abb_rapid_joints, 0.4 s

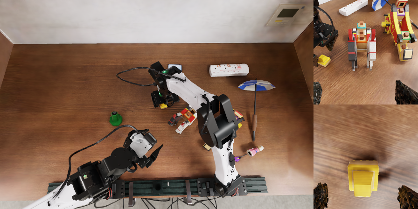R joints 31 127 101 -62 0 16, 372 -24 39, 2 2 -100, 26 -97 -1, 66. L joints -60 33 26 -17 -10 -4, 161 30 203, 60 -69 -41, -76 -65 -1, 74. Camera 14 29 860, 39 -2 -92, -2 -100 1
T_ROB_R: MoveAbsJ [30.8,126.8,100.7,-62.4,-0.2,16.1], vmax, fine, tool0;
T_ROB_R: g_MoveTo 66.2;
T_ROB_L: MoveAbsJ [-60.4,33.2,25.6,-16.9,-10.2,-3.9], vmax, fine, tool0;
T_ROB_L: g_MoveTo 74.1;

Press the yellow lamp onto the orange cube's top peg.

T_ROB_R: MoveAbsJ [30.6,129.1,100.7,-61.2,-0.5,15.9], vmax, fine, tool0;
T_ROB_R: g_MoveTo 58.4;
T_ROB_L: g_MoveTo 74.0;
